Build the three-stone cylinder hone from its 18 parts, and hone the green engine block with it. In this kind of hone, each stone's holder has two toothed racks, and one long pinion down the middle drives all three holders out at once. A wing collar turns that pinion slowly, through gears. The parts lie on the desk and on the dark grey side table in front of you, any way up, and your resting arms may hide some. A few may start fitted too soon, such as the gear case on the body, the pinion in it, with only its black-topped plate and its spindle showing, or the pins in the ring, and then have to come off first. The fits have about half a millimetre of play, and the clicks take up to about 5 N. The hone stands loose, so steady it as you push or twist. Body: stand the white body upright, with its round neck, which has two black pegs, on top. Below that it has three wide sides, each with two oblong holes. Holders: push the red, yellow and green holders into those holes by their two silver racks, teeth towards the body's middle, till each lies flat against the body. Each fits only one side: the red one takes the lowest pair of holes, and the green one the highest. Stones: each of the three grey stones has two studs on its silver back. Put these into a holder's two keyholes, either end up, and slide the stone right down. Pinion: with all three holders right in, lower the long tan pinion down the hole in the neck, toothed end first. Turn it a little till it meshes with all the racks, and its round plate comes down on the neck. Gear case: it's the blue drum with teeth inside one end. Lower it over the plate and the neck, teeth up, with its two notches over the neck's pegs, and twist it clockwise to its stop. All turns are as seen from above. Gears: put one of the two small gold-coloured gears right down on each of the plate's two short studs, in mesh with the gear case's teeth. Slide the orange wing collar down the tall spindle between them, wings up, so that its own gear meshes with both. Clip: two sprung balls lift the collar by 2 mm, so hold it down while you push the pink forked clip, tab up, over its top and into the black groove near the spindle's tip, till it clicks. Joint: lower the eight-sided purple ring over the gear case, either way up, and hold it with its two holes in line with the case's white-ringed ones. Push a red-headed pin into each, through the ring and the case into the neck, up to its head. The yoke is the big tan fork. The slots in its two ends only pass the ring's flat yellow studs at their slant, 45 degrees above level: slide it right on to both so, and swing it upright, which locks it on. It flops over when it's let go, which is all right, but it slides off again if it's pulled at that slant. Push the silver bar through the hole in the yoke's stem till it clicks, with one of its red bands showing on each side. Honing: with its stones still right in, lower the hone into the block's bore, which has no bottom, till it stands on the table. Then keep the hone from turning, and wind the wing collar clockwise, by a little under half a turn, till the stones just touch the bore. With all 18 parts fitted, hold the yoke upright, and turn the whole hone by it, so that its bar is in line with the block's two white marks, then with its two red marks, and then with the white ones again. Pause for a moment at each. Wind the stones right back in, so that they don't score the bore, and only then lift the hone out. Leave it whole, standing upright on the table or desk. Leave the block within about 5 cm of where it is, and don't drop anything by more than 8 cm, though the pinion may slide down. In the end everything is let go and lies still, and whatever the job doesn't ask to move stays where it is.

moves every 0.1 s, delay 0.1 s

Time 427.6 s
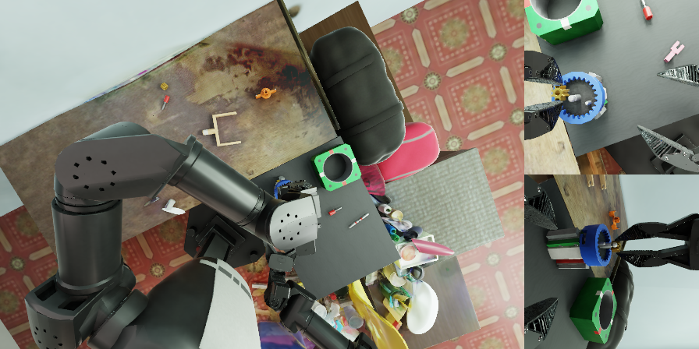C596 R523685193522525594597500477085e571629092 L521674221499600498401499488021e449577250

L500503500
L500504500
L500504500
L500503500
hold
